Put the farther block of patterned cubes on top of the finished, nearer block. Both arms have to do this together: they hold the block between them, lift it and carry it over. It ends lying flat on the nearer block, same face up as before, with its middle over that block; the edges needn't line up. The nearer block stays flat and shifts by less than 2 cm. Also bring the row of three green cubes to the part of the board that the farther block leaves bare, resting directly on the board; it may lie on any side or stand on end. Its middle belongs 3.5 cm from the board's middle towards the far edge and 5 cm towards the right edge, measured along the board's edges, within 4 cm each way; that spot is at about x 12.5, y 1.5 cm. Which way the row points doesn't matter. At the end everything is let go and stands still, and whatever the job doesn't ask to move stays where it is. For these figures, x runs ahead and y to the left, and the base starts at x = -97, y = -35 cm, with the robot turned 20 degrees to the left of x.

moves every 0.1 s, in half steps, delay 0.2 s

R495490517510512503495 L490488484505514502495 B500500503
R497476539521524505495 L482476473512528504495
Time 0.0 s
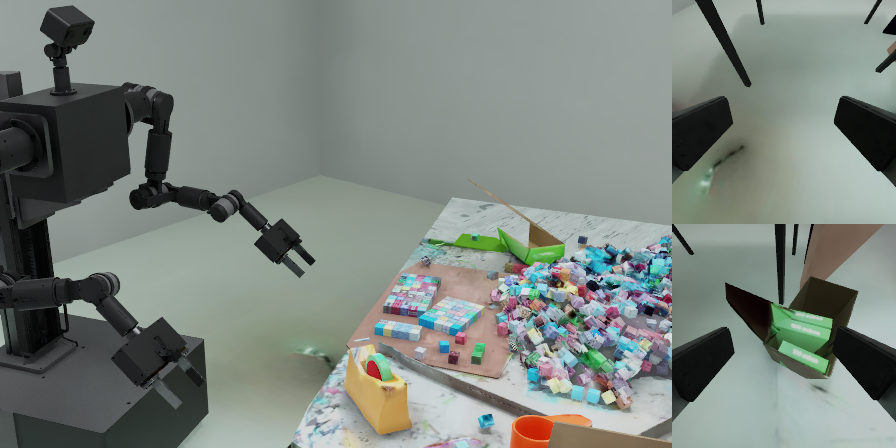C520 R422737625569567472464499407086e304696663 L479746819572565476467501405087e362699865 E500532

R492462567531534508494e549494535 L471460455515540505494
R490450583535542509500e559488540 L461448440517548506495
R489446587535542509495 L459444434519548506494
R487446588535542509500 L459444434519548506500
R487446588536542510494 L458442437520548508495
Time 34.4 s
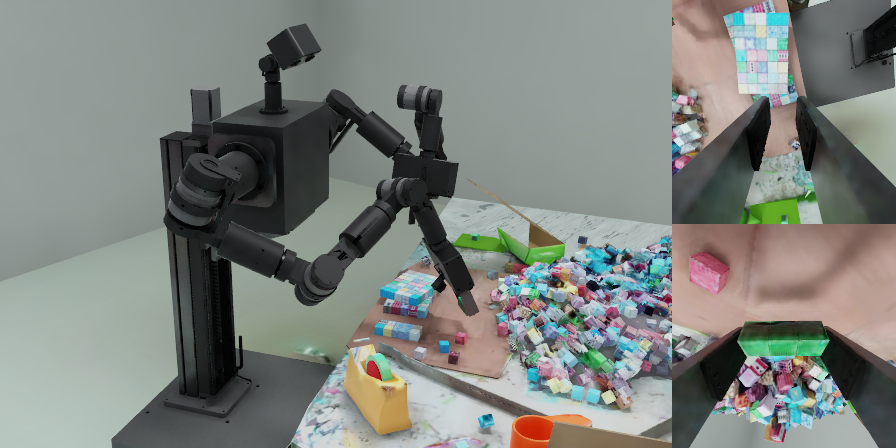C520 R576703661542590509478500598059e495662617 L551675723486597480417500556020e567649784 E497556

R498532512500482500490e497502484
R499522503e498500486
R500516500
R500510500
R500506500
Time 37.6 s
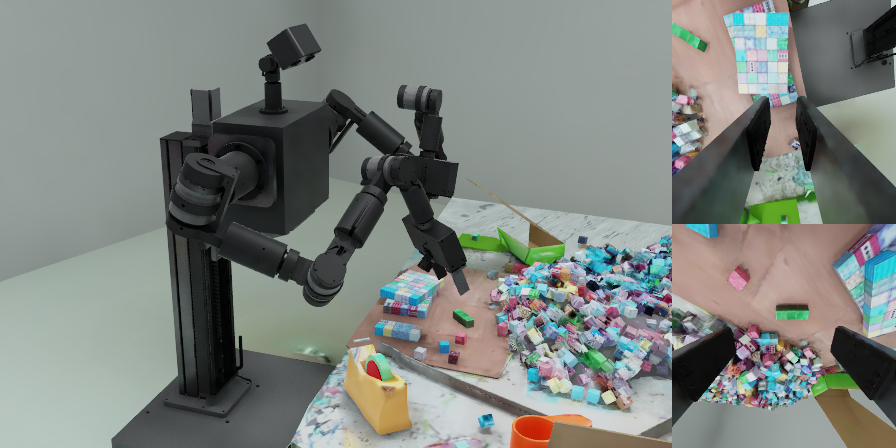C520 R566687659540590517459500591083e496657608 L551675723486597480417500556020e567649784 E497556

hold
hold
hold
hold
hold
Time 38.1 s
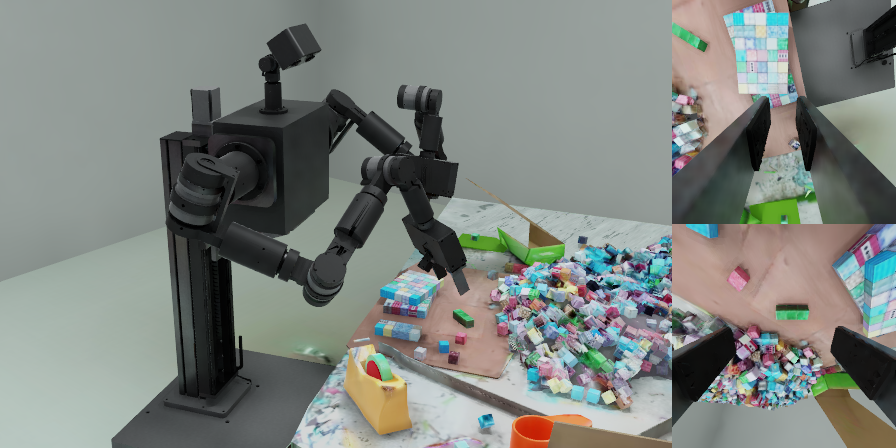C520 R566687659540590517459500591083e496657608 L551675723486597480417500556020e567649784 E497556

hold
hold
hold
hold
hold
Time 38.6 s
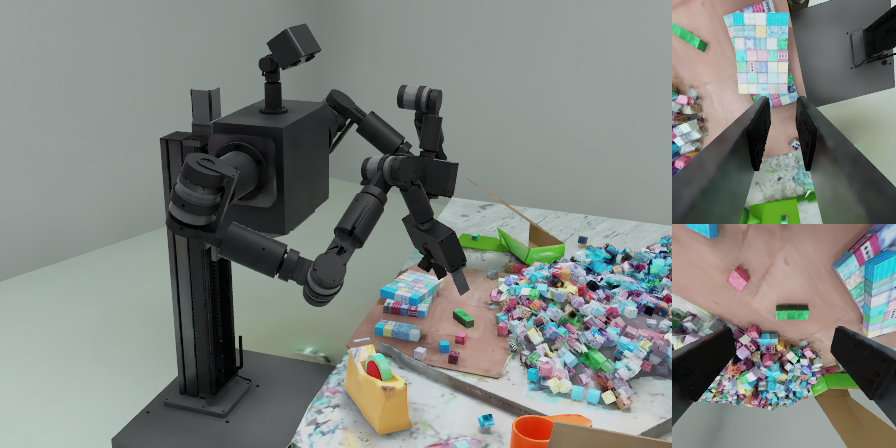C520 R566687659540590517459500591083e496657608 L551675723486597480417500556020e567649784 E497556

done
